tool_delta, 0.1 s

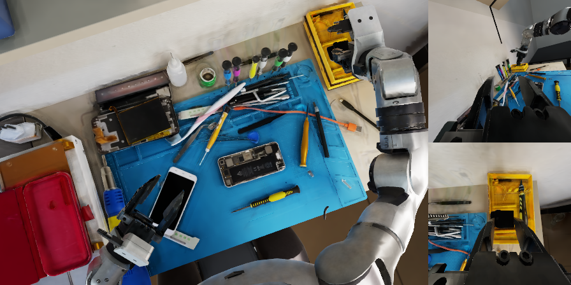R 246 801 316, -16 85 51, 96 1 28, 33. L -73 703 49, 60 -15 78, 77 35 -53, 41. Camera 867, 0 99 17, 100 0 0

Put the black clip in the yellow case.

R511497498501503498488 L500500500500500500499
